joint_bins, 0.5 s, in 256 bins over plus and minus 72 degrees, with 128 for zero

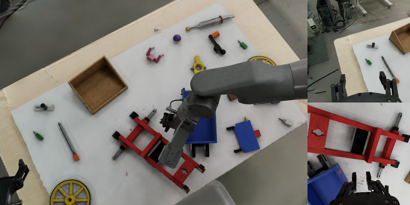R joints 72 48 -98 -107 -2 19 57, 359 -98 94, 6 23 -97, 77 61 20, 20. L joints 4 15 -21 -116 14 54 -51, 465 317 194, 78 -22 -58, -28 -96 -1, 70. Camera 189 64 1038, 27 -16 -95, -51 -86 0

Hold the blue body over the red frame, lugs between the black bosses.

139 123 112 111 97 146 141 73 128 128 128 128 128 128 128 255
